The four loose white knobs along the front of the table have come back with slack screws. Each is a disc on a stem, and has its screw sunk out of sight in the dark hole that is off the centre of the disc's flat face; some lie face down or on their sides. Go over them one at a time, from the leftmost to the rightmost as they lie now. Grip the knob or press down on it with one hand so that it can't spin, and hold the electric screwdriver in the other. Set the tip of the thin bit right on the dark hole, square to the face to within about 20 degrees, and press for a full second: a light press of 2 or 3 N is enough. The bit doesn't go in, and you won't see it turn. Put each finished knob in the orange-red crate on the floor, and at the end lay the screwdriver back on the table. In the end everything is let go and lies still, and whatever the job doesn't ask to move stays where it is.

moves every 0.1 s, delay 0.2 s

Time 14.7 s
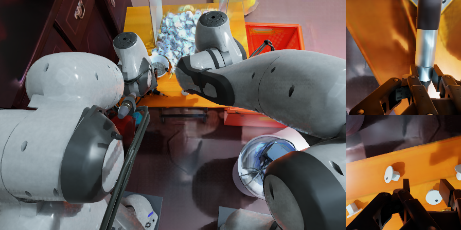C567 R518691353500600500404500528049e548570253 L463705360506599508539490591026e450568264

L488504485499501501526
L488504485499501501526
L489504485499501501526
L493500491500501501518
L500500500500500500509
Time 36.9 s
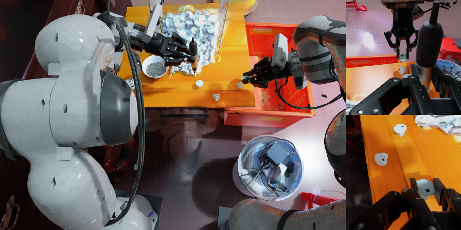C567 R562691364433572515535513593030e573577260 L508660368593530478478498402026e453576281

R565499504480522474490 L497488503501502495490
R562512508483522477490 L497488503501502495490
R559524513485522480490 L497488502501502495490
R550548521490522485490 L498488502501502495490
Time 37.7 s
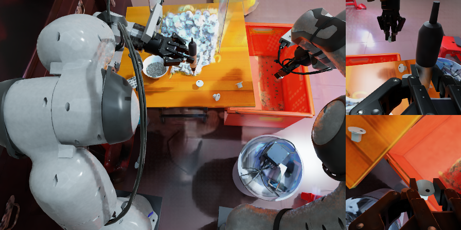C567 R596700371473596509576516563030e573582267 L507660368592531478477498403026e453576282

R536594539499521495490 L498490503501501496490
R531594536498522496490 L500493503500501497490
R525595534498523497490 L501495502
R517598529497524499490 L503497502
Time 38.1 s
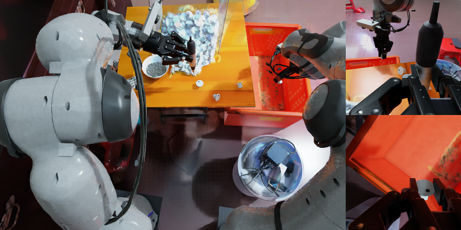C567 R606726380479597513588513545030e579598281 L506658368593529476476499403026e452576283

R512600526497526501490 L503498501
R509602524497527503490 L502498501
R508603523497528503490 L502497501
R508603522497528503490 L502497501
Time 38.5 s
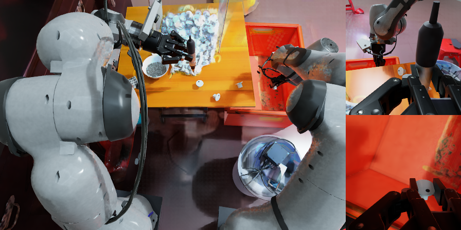C567 R609753386482598512597515521030e581619292 L506658369593529476475499403026e452577283

R508603521497528503490 L502497501
R503599513497525503490 L502497501
R498595504496523504490 L502497501
R491586489494518505490 L502498501
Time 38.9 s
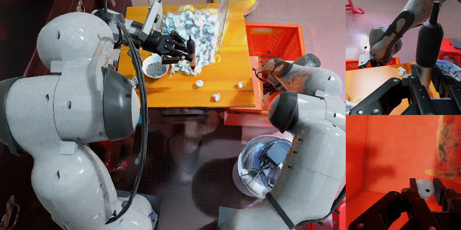C567 R610780389483598512598518494030e580644298 L506658369593528476475499403026e452577283

R486578479492515505490 L502498502
R484568474492513505490 L502498502
R484561473493511505490 L502498502
R487547478494509504490 L502498502
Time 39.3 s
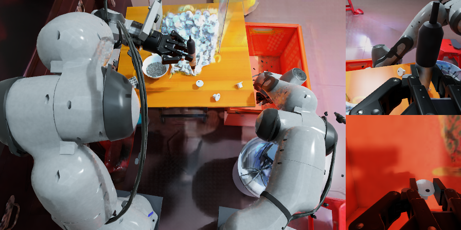C567 R606805383481598506595520476030e578667296 L506658368593528475475499403026e452577283

R491536483496507504490 L502499502
R495524489498506503490 L502499501
R497517492499505503490
R499512493499504502490e494516495
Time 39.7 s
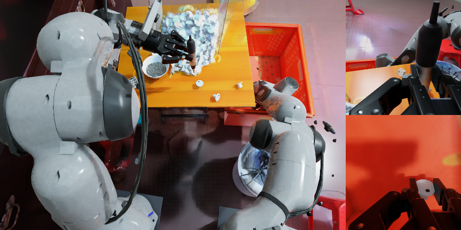C567 R603814379479598503593521471030e576675294 L507657369593528476475500403026e452577283

R499510493499503502490e495513496
R499509494
R498509494
R501506495
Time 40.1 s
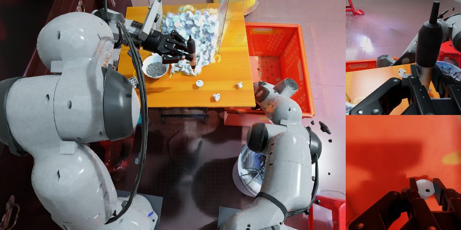C567 R603815379479598503592521468030e575678293 L507657369593528476475500403026e453577283

R504503497
R504504496
R503506495
R502508492
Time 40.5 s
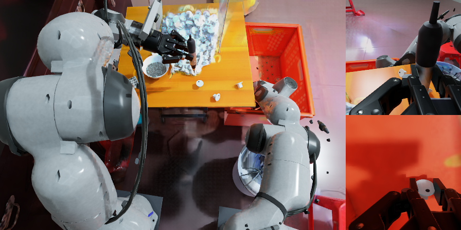C567 R603813380479598503593521469030e574678293 L507657369593527476475500403026e453577283

R502510490e502505497
R502510490
R502510490
R502509491
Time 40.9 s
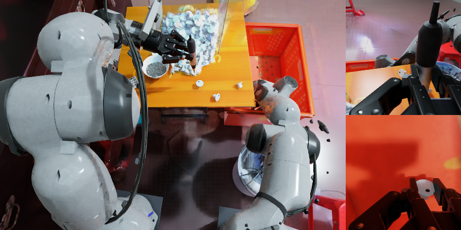C567 R603813381479598503593521470030e574678293 L507657369593527476475500403026e453577283

R502509491
R502509491e502504497
R502509491500502502490e502504497
R502509491500502502490e501504497
R502509491500502502490
R501509490
